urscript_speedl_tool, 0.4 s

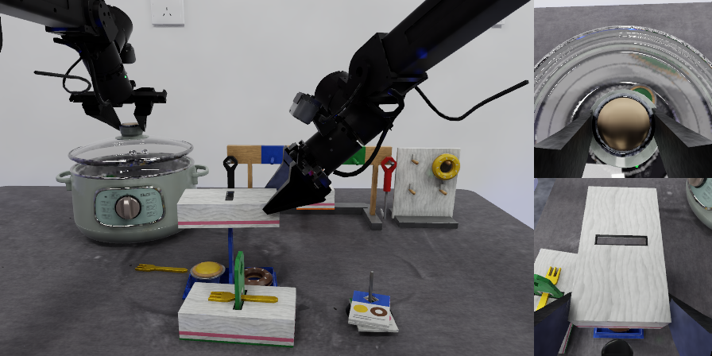R 5 171 541, -76 65 -2, -4 -1 100, 72. L -268 96 780, 2 76 65, 100 1 -4, 46. Camera 309, 0 25 97, 100 0 0

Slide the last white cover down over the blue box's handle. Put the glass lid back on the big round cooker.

speedl(in_tool([-0.073, 0.002, 0.066, 0.02, 0.02, -0.01]), a=5) # right
rq_move(164) # right
speedl(in_tool([-0.020, 0.000, 0.023, 0.00, -0.02, 0.02]), a=5) # left
rq_move(255) # left
